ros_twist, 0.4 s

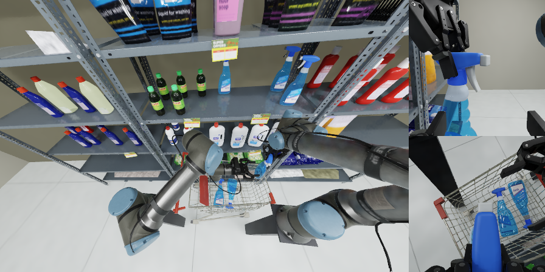R 320 -348 -203, -31 13 -94, 35 94 2, 29. L 270 -277 -245, 7 -100 1, -100 -7 1, 87. Camera -81 -12 479, 65 11 -75, 9 -99 -7

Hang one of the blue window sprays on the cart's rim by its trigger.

right_twist: {linear: {x: 0.173, y: -0.257, z: -0.108}, angular: {x: 0.07, y: -0.22, z: -1.57}}
right_gripper: {position: 0.000}
left_twist: {linear: {x: 0.000, y: 0.000, z: 0.000}, angular: {x: 0.00, y: 0.00, z: 0.00}}
left_gripper: {position: 0.088}
